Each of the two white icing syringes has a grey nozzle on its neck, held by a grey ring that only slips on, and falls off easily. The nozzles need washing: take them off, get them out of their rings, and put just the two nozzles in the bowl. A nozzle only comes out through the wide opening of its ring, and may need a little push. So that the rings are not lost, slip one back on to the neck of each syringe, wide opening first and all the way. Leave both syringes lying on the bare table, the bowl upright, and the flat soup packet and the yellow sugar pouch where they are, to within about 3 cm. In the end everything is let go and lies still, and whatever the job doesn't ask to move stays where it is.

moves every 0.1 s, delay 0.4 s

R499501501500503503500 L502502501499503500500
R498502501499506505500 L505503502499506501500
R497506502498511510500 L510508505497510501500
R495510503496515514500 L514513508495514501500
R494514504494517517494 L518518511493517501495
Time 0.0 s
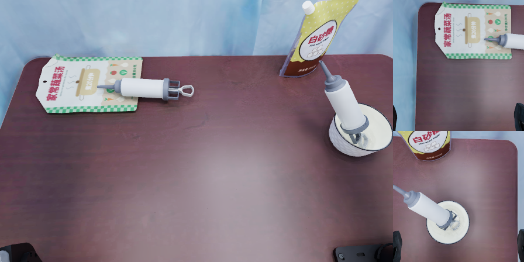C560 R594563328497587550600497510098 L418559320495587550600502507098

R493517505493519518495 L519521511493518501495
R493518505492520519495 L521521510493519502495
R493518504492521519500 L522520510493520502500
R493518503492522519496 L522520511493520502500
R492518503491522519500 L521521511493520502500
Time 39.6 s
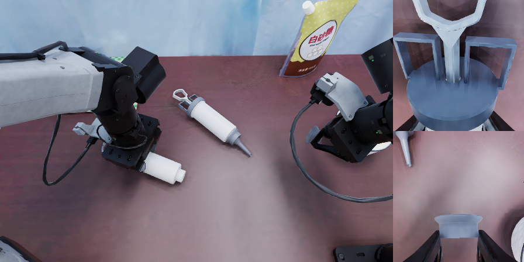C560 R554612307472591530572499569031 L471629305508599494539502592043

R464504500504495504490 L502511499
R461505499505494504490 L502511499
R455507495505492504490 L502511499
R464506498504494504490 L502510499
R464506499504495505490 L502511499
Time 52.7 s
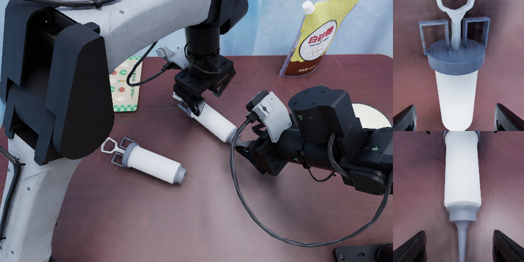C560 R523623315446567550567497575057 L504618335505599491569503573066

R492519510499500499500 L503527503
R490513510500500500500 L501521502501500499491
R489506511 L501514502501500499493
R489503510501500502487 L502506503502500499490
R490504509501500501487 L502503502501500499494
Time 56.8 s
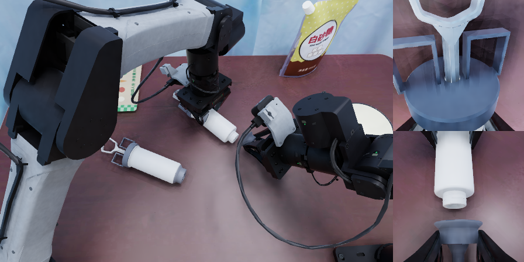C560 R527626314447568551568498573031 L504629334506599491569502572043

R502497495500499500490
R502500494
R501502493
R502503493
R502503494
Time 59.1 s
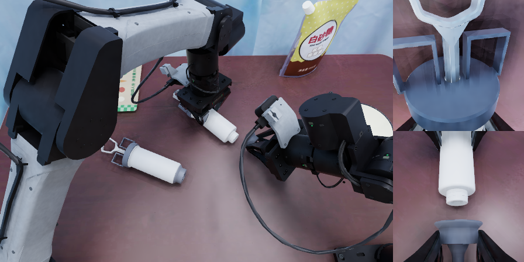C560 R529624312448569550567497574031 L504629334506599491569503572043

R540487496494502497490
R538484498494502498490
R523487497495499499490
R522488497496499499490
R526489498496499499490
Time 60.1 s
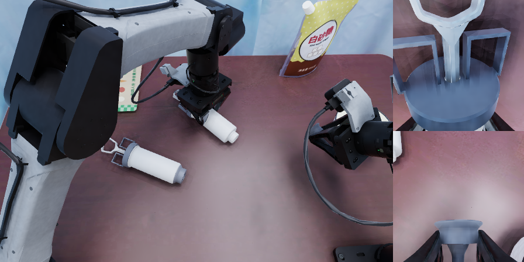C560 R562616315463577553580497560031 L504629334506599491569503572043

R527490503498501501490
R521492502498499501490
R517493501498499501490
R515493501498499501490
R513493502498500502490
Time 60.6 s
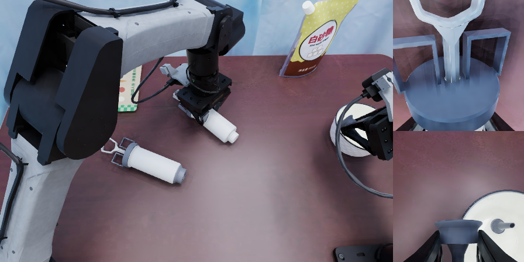C560 R577613317470578555585496552031 L504629334505599491569503572043

R510494502
R507494501499499502490
R506494501
R505494502500499502490
R505494503499501503490
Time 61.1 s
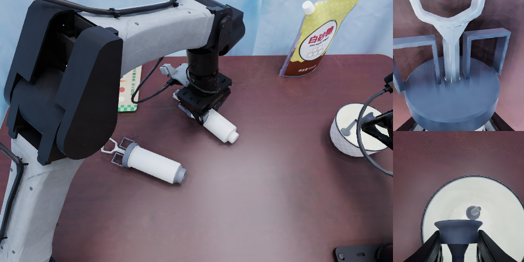C560 R585613318473580554587496549031 L504629334505599491569503572043

R505494503499502503490
R503493503500501503490
R501494502
R499494502
R498494502500499503490
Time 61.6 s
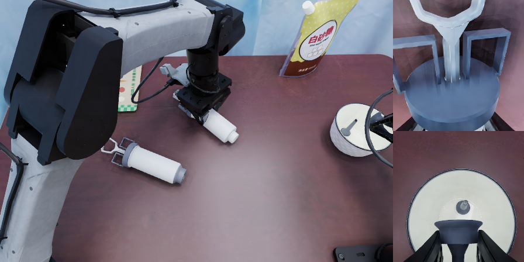C560 R588613318475581554588496548031 L504629334505599491569503572043

R498494502500499503490
R497494502500499503490
R498495502
R498498500
hold
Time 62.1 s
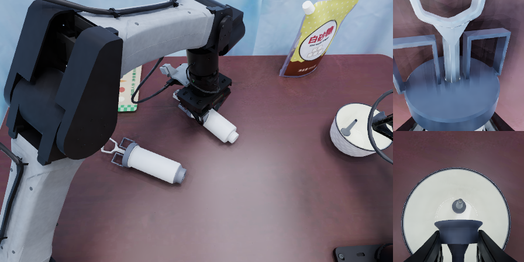C560 R589612318475580554588496547031 L504629334505599491569503572043

hold
hold
hold
hold
R502503504502500499490
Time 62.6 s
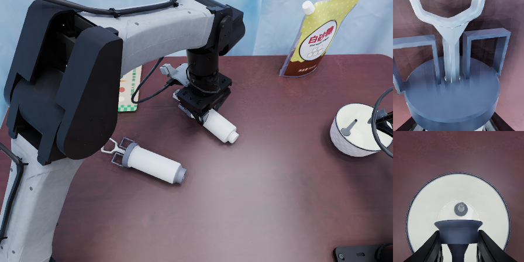C560 R589611319473580554588498547031 L504629334505599491569503572043

R503506507504500498490
R504515506504500498490
R503525503
R501530498500501500490
R500528497499500500490
R500520499
R501516501
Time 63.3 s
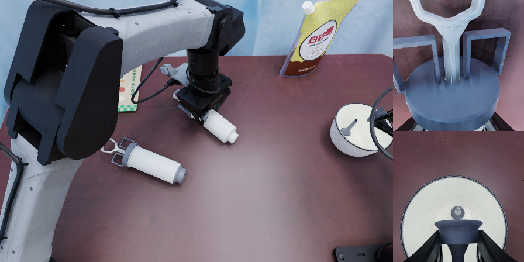C560 R589614320473579556588496547031 L504629334505599491569503572043

R502517495495502498490
R504522487488504496490
R504519486483504493490
R504515487480504491490
R504508491479503489490
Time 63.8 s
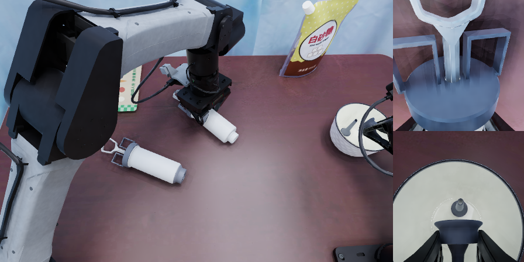C560 R589621319473579554588498548031 L504629334505599491569503572043

R506506491478504488490
R506505491478504488490
R507505490478504488490
R506505490479503488490
R505505490480503488490
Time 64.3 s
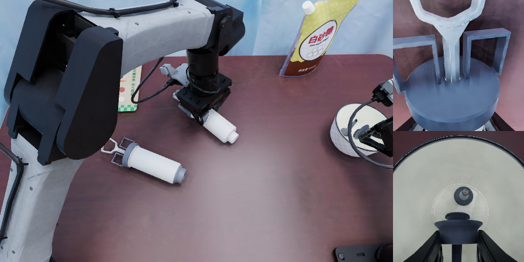C560 R589624317480591537588500548031 L504629334505599491569503572043

R502499491485501491490
R500494492489500495490
R499485494497499500490
R498478497504499503490
R497474496509499506490
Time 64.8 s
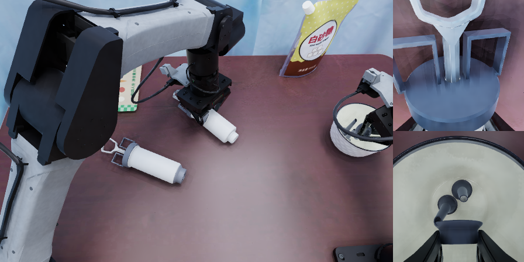C560 R589625318490598517587501548031 L504629334505599491569503572043

R497467497515499508490
R501471497514500506490
R503479496510501503490
R502492495504500501490
R500499495
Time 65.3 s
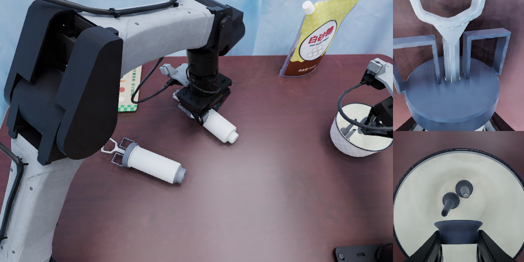C560 R589616319486596524587501549031 L504629334505599491569503572043

R499501496
R499501496
R500501496
R500501496
R500501496
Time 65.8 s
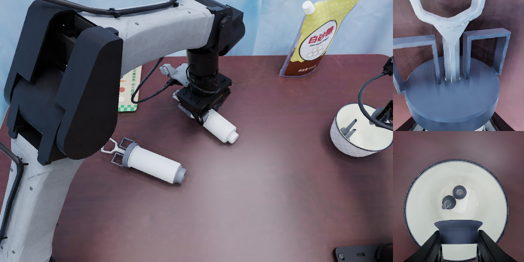C560 R590611319483593532588499548031 L504629334505599491569503572043

R500501496
R500502497
R500503497
R500503498
R500502499
hold
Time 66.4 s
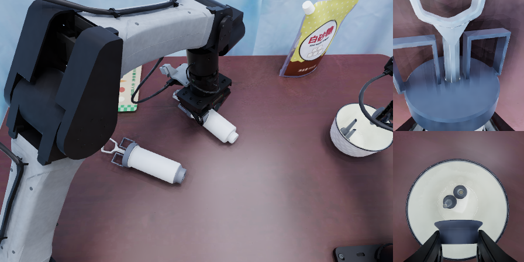C560 R589610318483593533588499548031 L504629334505599491569503572043

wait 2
R495500503501503500490 L501502501
R489500506503505501490 L502503502501500499490
R475500507505502502490 L502505501
R465500507507499502490 L503507501
R459499507508497502490 L503509500
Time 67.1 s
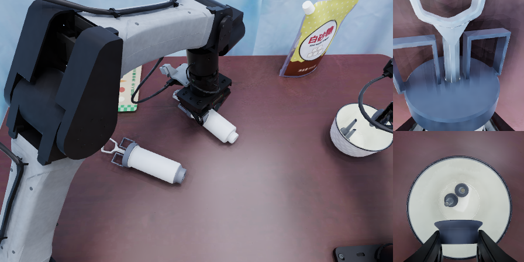C560 R589611317483593532588499548031 L504629334505599491569503572043

R473498507506499502490 L503509500
R473499508506500502490 L503509499
R469501508507499502490 L502510499500500500490
R459503506508496503490 L502510498
R470500507507498503490 L502510498
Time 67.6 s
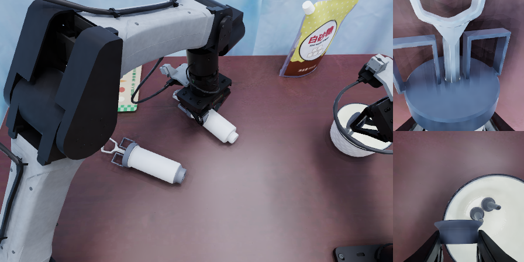C560 R575612316479592534584500554031 L504629334505599491569503572043

R471499509508500503490 L502510498
R467501508508499503490 L502510498
R458504505508496504490 L502510498
R468502507507498504490 L502510498
R468504508507499504490 L502510498
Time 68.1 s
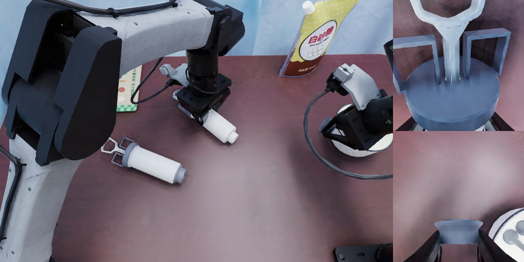C560 R563615316474590536581499559031 L504629334506599491569502572043

R465507507507498504490 L502510498
R457510503507496504490 L502510498
R467507505506498504490 L502510498
R466506508507499505490 L502510498
R466506509507499505490 L502510498
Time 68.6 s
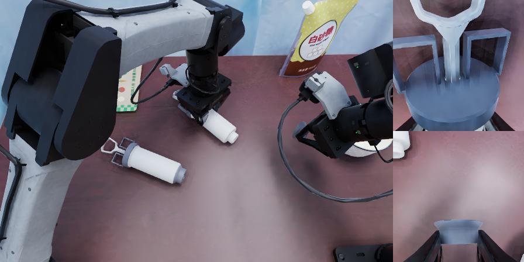C560 R549618313468587537574499567031 L504629334506599491569502572043

R463509507506498505490 L502510498
R468507508505499505490 L502510498
R474504512505500504490 L502510498
R478503514504501503490 L502510498
R480502514504501502490 L502510498
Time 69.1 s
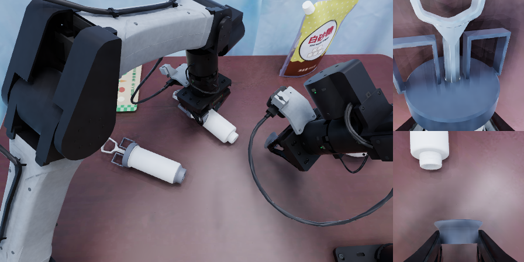C560 R536624310463586536568499573031 L504629334506599491569502572043

R481499515504501503490 L502510498
R480495516505500504490 L502510498
R480493516505500504490 L502510498
R481493515504500503490 L502510498
R481494514504500503490 L502510498
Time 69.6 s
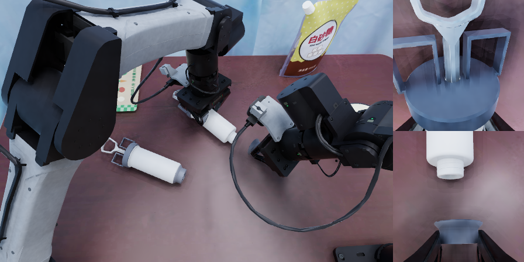C560 R531630311463587534567499575031 L504629334506599491569502572043

R483494513504500503490 L502510498
R485493512504501503490 L502510498
R487492511504501503490 L502510498
R488491511504501503490 L502510498
R489491510504501503490 L502510498
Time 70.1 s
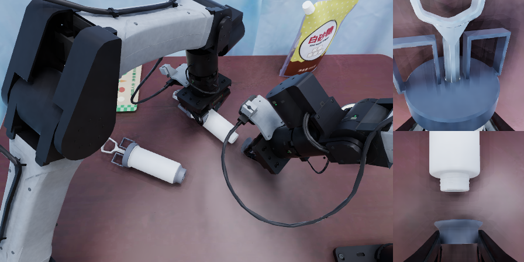C560 R528631312463586534566499575031 L504629334506599491569502572043

R489492510504501503490 L502510498
R490492510504501503490 L502510498
R491493509504501503490 L502510498
R495495506503501502490 L502510498
R497498503 L502510498
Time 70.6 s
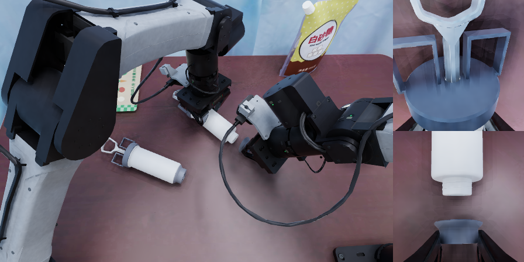C560 R527631313462586534566499575031 L504629334506599491569502572043

L502510498
L502510498
L502510498
L502510498
L502510498
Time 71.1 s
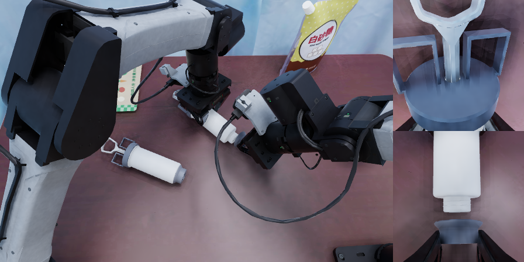C560 R524629315460584538567498575031 L504629334506599491569502572043

R499500500 L502510498
R497500501 L502510498
R495500503 L502510498
R494500504 L502510498
R495501504499500499490 L502510498
R496502504 L502510498
R498504503 L502510498
R498505502498500499490 L502510498
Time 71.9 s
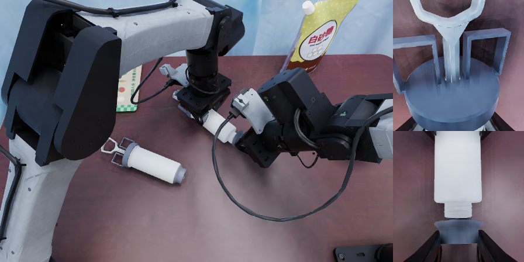C560 R523629316460584538566498575031 L504629334506599491569502572043

R498504502 L502510498
R498503502 L502510498
R498502502499500500490 L502510498
R498502502 L502510498
R498502503 L502510498
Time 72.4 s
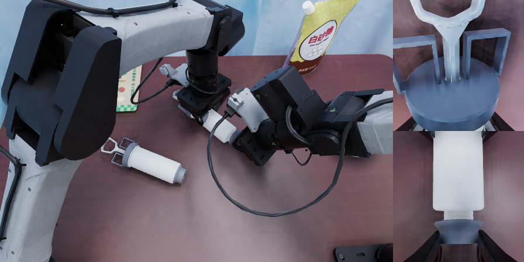C560 R522631317462585536566498575031 L504629334506599491569502572043

R498502503 L502510498
R493498507504500505490 L502510498
R489495511508500509490 L502510498
R487493514511501512490 L502510498
R487493513514501516490 L502510498
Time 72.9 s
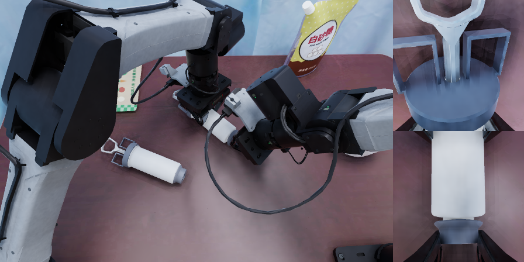C560 R521631318463586536566498575031 L504629334506599491569502572043

R489494511516500518490 L503510498
R489492510518500520490 L504510497
R489490510519500520490 L504510496
R491492508514500515490 L505511496
R494494506509500510490 L505510496
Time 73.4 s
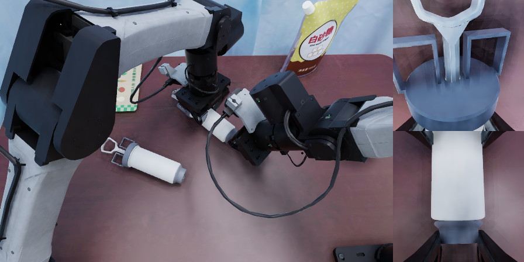C560 R520632319456579542567498574031 L504629334505600492569502572043

R496497504506500506490 L505510496
R497499503504500505490 L505510496
R498501502503500504490 L505510496
R499501502502500503490 L505510496
R498501502502500502490 L505510496
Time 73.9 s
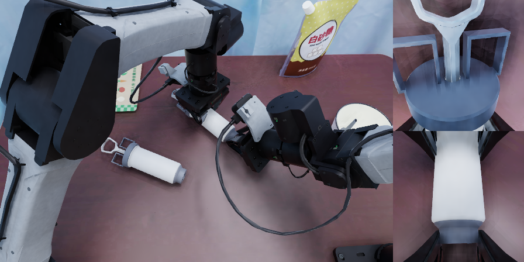C560 R519632320446567551567497574031 L504629335505600492569502572043

R498501502 L506510495
R499501502 L506510495
R499501501 L506511495
R499501501 L506511495
R499501501 L506510495
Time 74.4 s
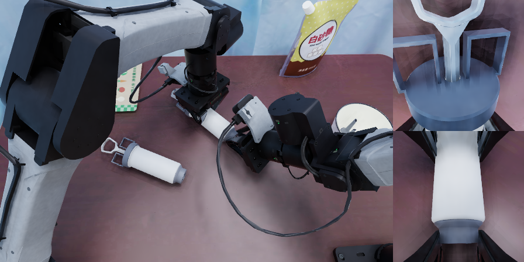C560 R518632320445565552567497574031 L503629335505600492569502572043

R499501501 L506510495
R499501501 L506510495
R499501501 L506510495
R499501501 L506510495
R499501501 L506510495
R499501501 L506510495
R499501501 L506510495
R499501501 L506510495
R499501501 L506510495
R499502501501500502507 L503508494497501500490
R500502501 L500506492496502500490
R499501501501500502514 L500503496497501500490
R499500500501500502506 L501501500498500499490
R501500499501500501514 L502501499498500499514
R502500498500500501509
R510504491497500497513 L502500500499501498506
R516508485494500494507 L506489504502500495500
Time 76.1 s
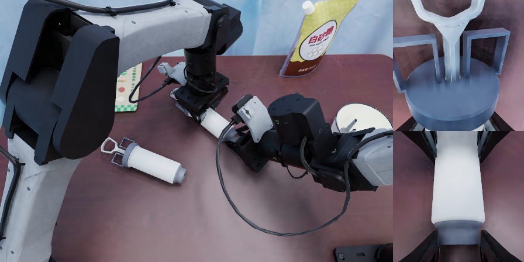C560 R518632321445564553567497574041 L503629335504600492569503572043

R527504475492500491512 L506486505503500495512
R535498467490500490509 L507486504503500495514
R532499470491500491505 L507487506503500495508
R530494472493500492507 L507486507504500495500
R530491472493500493507 L505485504503500496500
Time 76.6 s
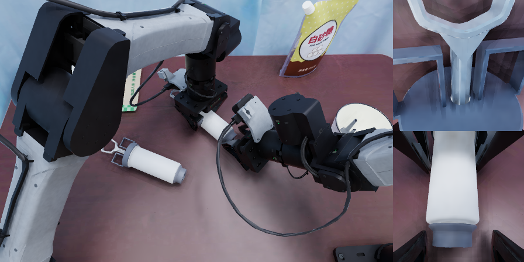C560 R519632319446566552567497574059 L501633333501599487569509572059

R527489474495500494500 L504485503502500497500
R518481483499500499500 L502480501501500498500
R510479491502500502500 L500475498500500499500
R505478496504500504500 L499473497500500500500
R503483498503500503500 L497463496
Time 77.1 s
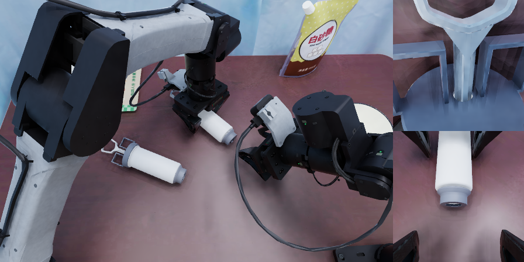C560 R527621312447568551567497574069 L502633333502599487569508572066

R502491498 L496455495
R503498498 L497459497
R502497498 L496459495503500498500
R502497499 L495464494
R502496499 L494467493
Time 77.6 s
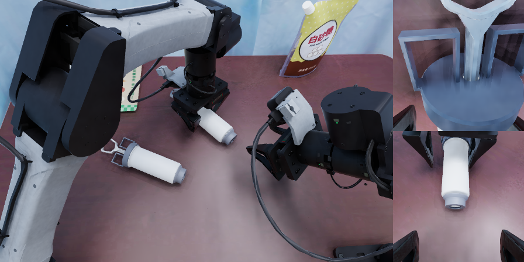C560 R529614311444563553567497574069 L501628332501599485569510571066

R501496499 L495470494502500498500
R501497500 L496473496503500498500
L497475497503500498500
L497478497503500498500
L496481496503500498500
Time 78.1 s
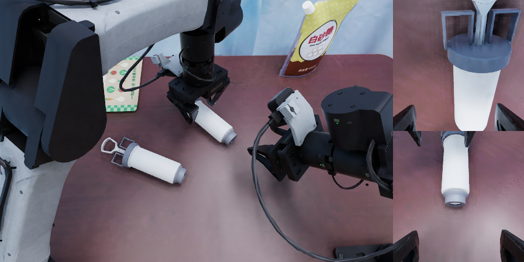C560 R529614310444564553567497574069 L500618330502599486569509572066

L496482496503500498500
L495482496503500498500
L497484498503500498500
L497487498
L498490499
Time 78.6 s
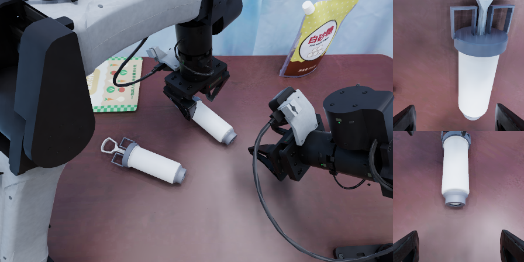C560 R529614310444564553567497574069 L499613329503599488570506572066

L498491499
L499491500
L499491500
L499492500
L499494500
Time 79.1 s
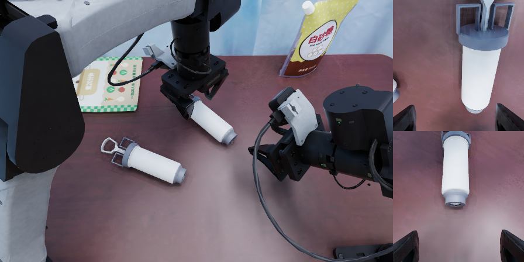C560 R529614310444564553567497574069 L498611328504599490570505572066

L499497500
hold
hold
hold
hold
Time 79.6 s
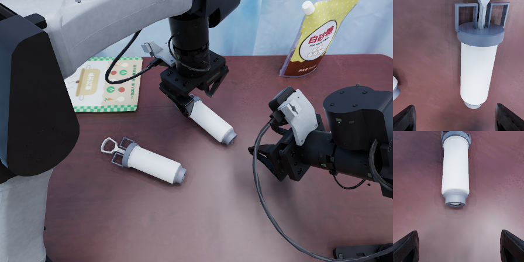C560 R529614310444564553567497574069 L498609328505599491570503572066

R494502505502501502480
R488504510503501504480
R484518513502502502462
R485529511500502500472
R487533508499501499485
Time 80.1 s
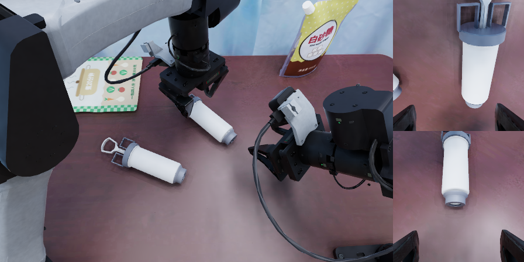C560 R529614310444564553567497574061 L498609328505599491570503572066

R491526506499501500500
R491519505500501501493
R492516504500501501493
R494516503
R496516502498501499500
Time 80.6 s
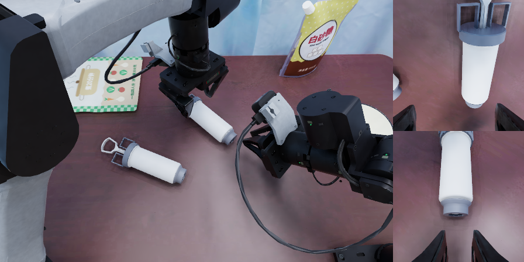C560 R524623315445565553568497574023 L498609328505599491570503572066

R497514501
R497513501
R497509501
R498509500499501499500
R498510499498501498500
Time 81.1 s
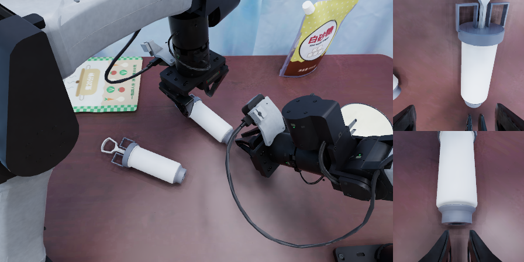C560 R521627316446565553568497573017 L498608328505599491570503572066

R499510499498501498500
R499508499
R499505500
R499504500
R499504500
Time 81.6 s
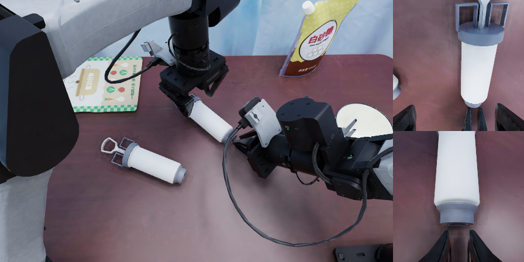C560 R521630317446566552568497573017 L498608328505599491570503572066

R499504500
R499503499
hold
hold
hold
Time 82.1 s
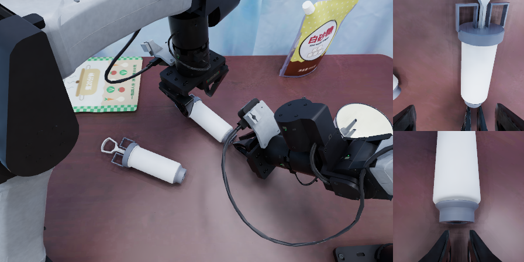C560 R521631317447567552568497573017 L498608328505599491570503572066

hold
hold
R499501501
R497501502
R497501503
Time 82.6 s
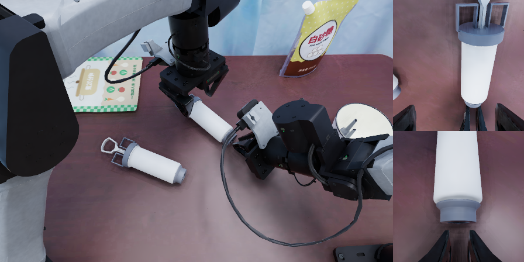C560 R521631317447567552569497573017 L498608328505599491570503572066

R497500503
R497499503
R497499502
R498500502
hold
R499501501
R499500501
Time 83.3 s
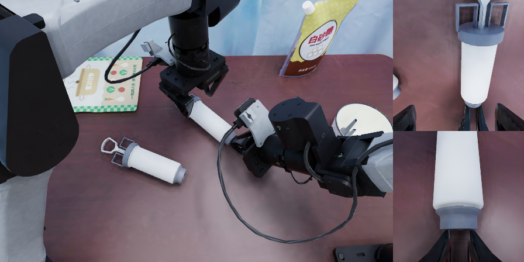C560 R519631318447567552569497573017 L498608328505599491570503572066

hold
hold
hold
hold
R501500499
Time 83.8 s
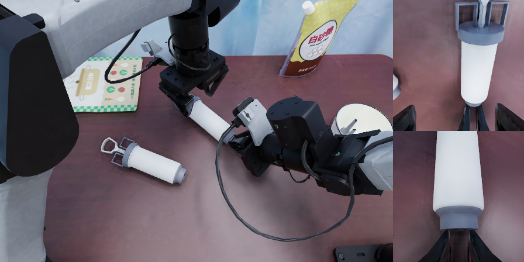C560 R519632318447567552569497573017 L498608328505599491570503572066

R502500498
R509502492498500498507
R516504485497500497507
R527503476493500493527
R536504467490500489523
R535491467491500490536
R533482468492500491525
R521471479497500497513
R508462491502500503500
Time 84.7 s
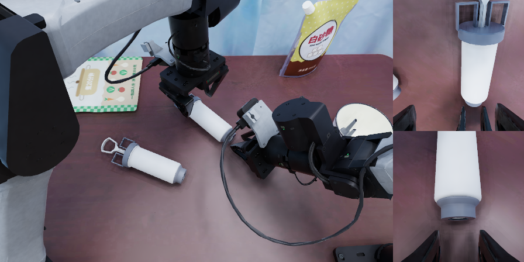C560 R523629315448569551569497573045 L498608328505599491570503572066

R503474497502500503500
R503489497
R505502496
R505504496498500498500
R504503496
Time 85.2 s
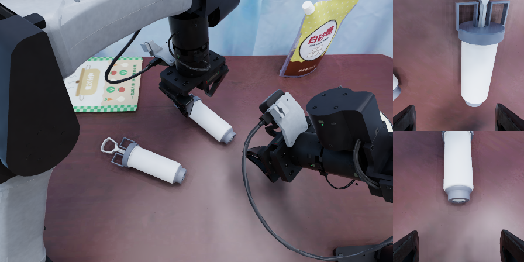C560 R527614310446565553568498573069 L498608328505599491570503572066

R503501497
R502500498
hold
hold
hold
